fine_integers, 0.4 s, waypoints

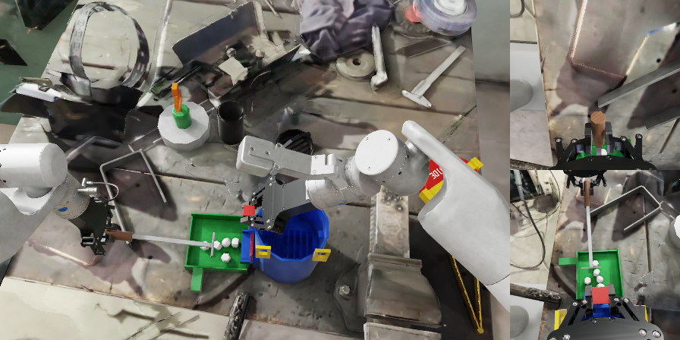R 445 139 195, -8 70 -71, 99 11 0, 18. L 406 395 95, 1 -13 -99, 99 11 0, 16. Camera 169 87 879, 46 7 -89, 16 -99 0
44494,13919,19477,-16485,-18368,-6848,1800,40602,39459,9517,20243,22687,-1360,1563

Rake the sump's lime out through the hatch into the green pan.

44416,13918,17318,-16472,-18396,-6861,0,39900,44133,8244,20360,21746,-2222,0
